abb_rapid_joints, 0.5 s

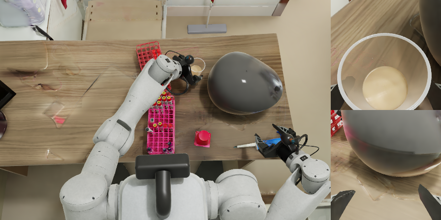R joints -123 -79 152 -121 1 27 81, 261 -395 142, 76 33 -56, 39 -92 -1, 82. L joints 43 -95 -48 -46 -4 36 -34, 577 -160 48, 35 -61 -71, -87 -50 0, 82. Camera -46 -6 1268, 34 -1 -94, -3 -100 0
T_ROB_R: MoveAbsJ [-123.4,-79.3,151.7,-120.9,0.6,26.9,81.0], vmax, fine, tool0;
T_ROB_R: g_MoveTo 82.2;
T_ROB_L: MoveAbsJ [42.6,-95.1,-47.9,-46.1,-3.5,36.4,-34.5], vmax, fine, tool0;
T_ROB_L: g_MoveTo 82.2;

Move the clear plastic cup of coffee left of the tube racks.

T_ROB_L: MoveAbsJ [41.7,-96.4,-47.9,-43.1,-3.5,35.0,-34.2], vmax, fine, tool0;
T_ROB_L: g_MoveTo 65.4;
